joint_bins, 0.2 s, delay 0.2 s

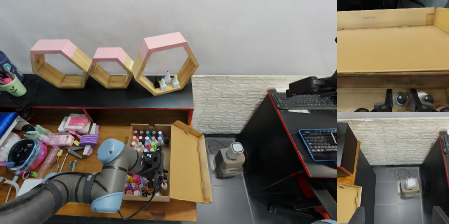R joints -73 -55 -110 -78 84 15, 379 -362 463, 49 1 -87, 0 -100 -1, 88. L joints -91 -82 -153 -33 59 89, 263 27 73, 0 -53 -85, -100 1 0, 26. Camera 71 -2 791, 59 2 -80, 2 -100 -1

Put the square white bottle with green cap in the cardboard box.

128 128 128 128 128 128 255 133 160 131 103 127 108 96
